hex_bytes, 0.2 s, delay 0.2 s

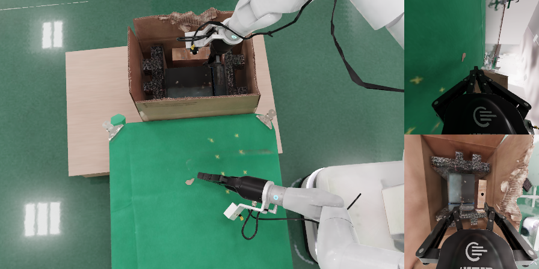R 11 1163 566, -31 94 17, -8 -21 97, 63. L -2 1264 172, -86 44 28, -41 -90 13, 0. Camera 1327, 0 97 24, 100 0 0

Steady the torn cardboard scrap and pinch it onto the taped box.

84E7617048327C97F65A68077E2812800800800FFF
